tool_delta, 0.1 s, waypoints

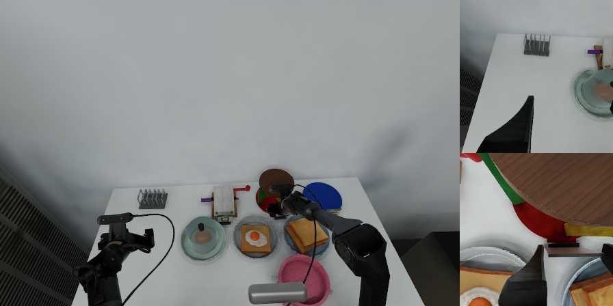R 194 897 549, -3 91 42, 99 -2 10, 71. L -307 696 350, -8 71 70, 100 1 10, 93. Camera 959, -2 71 70, 100 2 0

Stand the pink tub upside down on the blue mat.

R499501479500499500501 L497540496490499509491
